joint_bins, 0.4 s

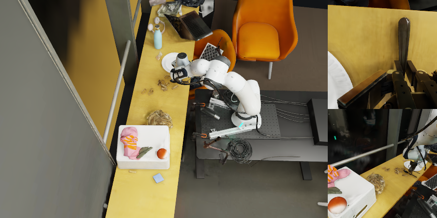R joints 0 40 -33 -117 39 147 -61, 467 -332 27, -3 1 -100, 1 100 1, 11. Camera 509 979 2082, 3 -45 -89, -100 -7 -1

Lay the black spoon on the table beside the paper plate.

129 129 127 129 129 128 127 0
